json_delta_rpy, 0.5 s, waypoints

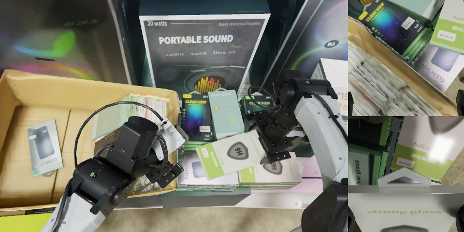R 290 -223 876, -7 22 -97, -97 -26 1, 96. L 267 34 946, 49 -43 -76, -78 -60 -16, 98. Camera 48 23 1537, 47 -3 -88, -5 -100 0

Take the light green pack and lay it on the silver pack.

{"right": {"position": {"x": -0.2, "y": 0.2, "z": -0.4}, "rotation": {"roll": 0.0, "pitch": 0.1, "yaw": 0.0}, "grip": 0.85}, "left": {"position": {"x": -18.8, "y": -127.4, "z": 3.8}, "rotation": {"roll": -1.2, "pitch": -2.9, "yaw": -20.0}}}
